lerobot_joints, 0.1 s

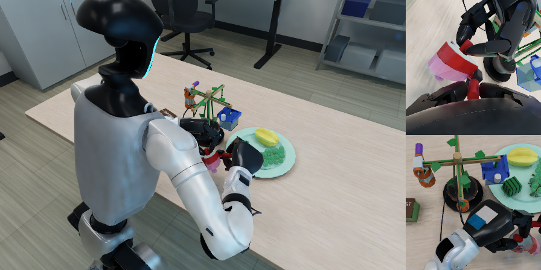R joints 5 -62 15 -23 -13 -7 -30, 219 -127 125, 14 79 -60, 81 26 53, 12, tips -32 76 131, -33 95 124, -59 42 53. L joints -16 3 -23 -16 53 -13 -19, 189 -70 125, -32 -70 -63, 60 -67 43, 13, tips 23 74 117, 24 96 119, 54 44 49. Camera -220 -413 694, 55 48 -68, 66 -75 0
{"right_j1.pos": 5.3, "right_j2.pos": -61.7, "right_j3.pos": 14.9, "right_j4.pos": -23.3, "right_j5.pos": -12.8, "right_j6.pos": -7.4, "right_j7.pos": -30.2, "right_grip.pos": 13, "right_thumb_x.pos": -32.4, "right_thumb_y.pos": 76.0, "right_thumb_z.pos": 131.0, "right_index_x.pos": -32.8, "right_index_y.pos": 94.6, "right_index_z.pos": 124.0, "right_middle_x.pos": -59.1, "right_middle_y.pos": 42.1, "right_middle_z.pos": 53.0, "left_j1.pos": -15.8, "left_j2.pos": 2.8, "left_j3.pos": -23.4, "left_j4.pos": -15.6, "left_j5.pos": 52.6, "left_j6.pos": -12.6, "left_j7.pos": -18.7, "left_grip.pos": 14, "left_thumb_x.pos": 23.4, "left_thumb_y.pos": 74.1, "left_thumb_z.pos": 116.6, "left_index_x.pos": 23.9, "left_index_y.pos": 95.7, "left_index_z.pos": 119.1, "left_middle_x.pos": 54.4, "left_middle_y.pos": 44.2, "left_middle_z.pos": 48.6}

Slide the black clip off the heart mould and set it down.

{"right_j1.pos": 6.9, "right_j2.pos": -63.4, "right_j3.pos": 12.8, "right_j4.pos": -23.3, "right_j5.pos": -11.0, "right_j6.pos": -9.0, "right_j7.pos": -30.1, "right_grip.pos": 0, "right_thumb_x.pos": -32.4, "right_thumb_y.pos": 75.9, "right_thumb_z.pos": 131.0, "right_index_x.pos": -32.8, "right_index_y.pos": 94.7, "right_index_z.pos": 124.0, "right_middle_x.pos": -59.1, "right_middle_y.pos": 42.1, "right_middle_z.pos": 53.0, "left_j1.pos": -15.8, "left_j2.pos": 2.8, "left_j3.pos": -23.3, "left_j4.pos": -15.5, "left_j5.pos": 52.6, "left_j6.pos": -12.5, "left_j7.pos": -18.5, "left_grip.pos": 0, "left_thumb_x.pos": 23.4, "left_thumb_y.pos": 74.0, "left_thumb_z.pos": 116.6, "left_index_x.pos": 24.0, "left_index_y.pos": 96.0, "left_index_z.pos": 119.3, "left_middle_x.pos": 54.4, "left_middle_y.pos": 44.2, "left_middle_z.pos": 48.6}
